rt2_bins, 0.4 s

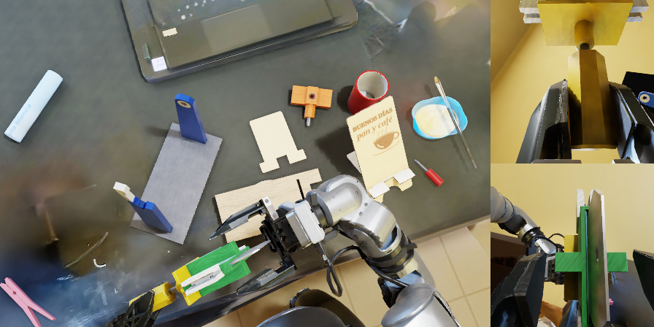R 183 6 292, -3 97 22, 98 -2 20, 66. L 202 111 239, 39 -78 50, 16 -47 -87, 26. Camera 96 35 979, 26 -15 -95, -49 -87 0

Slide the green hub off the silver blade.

0 128 128 128 128 129 128 172 128 128 128 128 128 128 255
